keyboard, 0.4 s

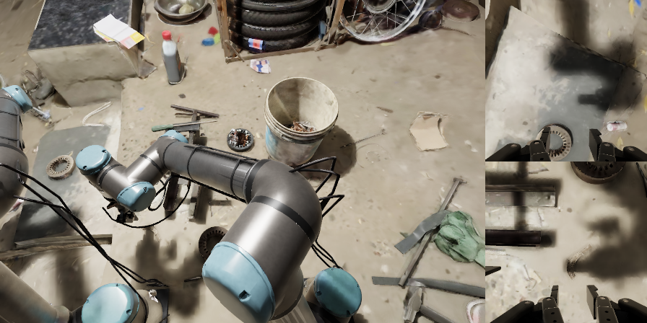R -360 865 387, 0 100 1, -1 1 -100, 38. L -810 823 575, 0 100 -1, -87 0 -49, 51. Camera 1004, -1 83 56, 100 2 0

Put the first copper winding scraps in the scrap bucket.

R> d5 f42 s4 x1 L> x1
